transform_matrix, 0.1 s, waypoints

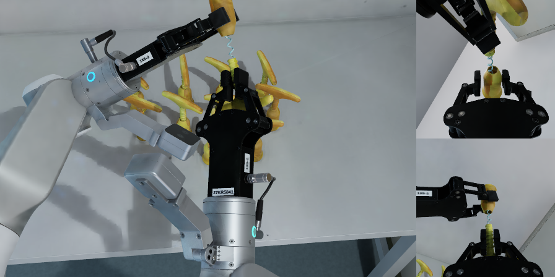R 528 -35 376, 94 -5 33, -25 -75 61, 10. L 587 -20 414, 12 -83 54, 68 -32 -66, 29. Camera 149 1 870, 52 -1 -85, -1 -100 1
right matrix: -0.215 -0.251 0.944 0.528 0.655 -0.754 -0.051 -0.035 0.725 0.607 0.327 0.376; gripper: 0.010
left matrix: -0.721 0.682 0.122 0.587 -0.448 -0.325 -0.833 -0.020 -0.528 -0.655 0.540 0.414; gripper: 0.029

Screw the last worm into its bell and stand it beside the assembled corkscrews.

right matrix: -0.216 -0.253 0.943 0.533 0.656 -0.753 -0.052 -0.034 0.723 0.607 0.329 0.380; gripper: 0.000
left matrix: -0.719 0.684 0.124 0.587 -0.449 -0.320 -0.834 -0.020 -0.531 -0.655 0.537 0.414; gripper: 0.000
